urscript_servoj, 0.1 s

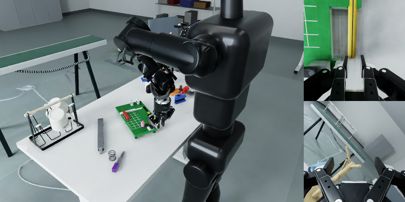R joints 14 -54 63 66 26 27 1, 510 -477 315, 99 16 -2, 12 -69 72, 87. L joints -94 -3 43 -101 20 6 31, 235 55 33, 13 -12 -98, -43 -90 5, 24. Camera -257 801 704, 50 -69 -52, -81 -59 0
servoj([0.2509, -0.9493, 1.1047, 1.1584, 0.4620, 0.4677, 0.0090]) # right
rq_move(0) # right
servoj([-1.6424, -0.0463, 0.7437, -1.7668, 0.3461, 0.1125, 0.5491]) # left
rq_move(185) # left

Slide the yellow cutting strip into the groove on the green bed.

servoj([-1.6331, -0.0399, 0.7557, -1.7974, 0.3583, 0.1499, 0.5506]) # left
rq_move(192) # left
